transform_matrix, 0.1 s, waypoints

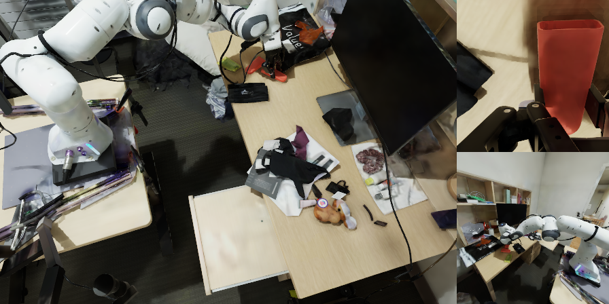R 781 154 24, 17 -26 -95, 84 54 1, 40. Camera 308 -645 1024, 14 43 -89, 95 -30 0
matrix: -0.513 0.841 0.171 0.781 0.801 0.541 -0.257 0.154 -0.309 0.005 -0.951 0.024; gripper: 0.040

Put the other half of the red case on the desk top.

matrix: -0.502 0.854 0.137 0.781 0.824 0.520 -0.225 0.153 -0.264 0.000 -0.965 0.024; gripper: 0.000
